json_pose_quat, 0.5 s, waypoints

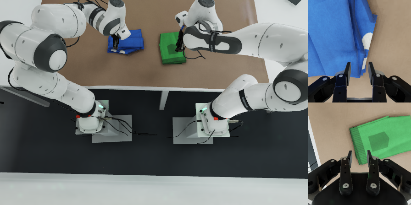R 324 -141 164, 2 21 -98, 99 -12 0, 36. L 395 245 61, -3 20 -98, -100 3 4, 36. Camera -266 -4 1055, 27 -1 -96, 2 -100 1
{"right": {"position": [0.324, -0.141, 0.164], "rotation": [0.070, -0.745, -0.659, -0.079], "gripper": 0.036}, "left": {"position": [0.395, 0.245, 0.061], "rotation": [0.060, -0.690, 0.717, 0.083], "gripper": 0.036}}

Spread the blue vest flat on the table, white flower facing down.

{"right": {"gripper": 0.037}, "left": {"position": [0.401, 0.248, 0.045], "rotation": [0.073, -0.696, 0.711, 0.075]}}
